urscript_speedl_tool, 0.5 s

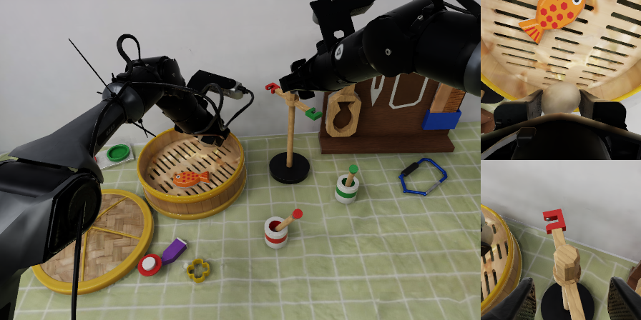R 87 300 482, -30 65 70, 92 -1 39, 42. L -95 458 544, 25 89 39, -84 -1 54, 44. Camera 539, -5 70 71, 100 7 0

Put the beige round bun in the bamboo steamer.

speedl(in_tool([0.000, 0.000, 0.000, 0.00, 0.00, 0.00]), a=5) # right
rq_move(148) # right
speedl(in_tool([0.015, -0.001, 0.028, 0.00, 0.00, 0.00]), a=5) # left
rq_move(146) # left
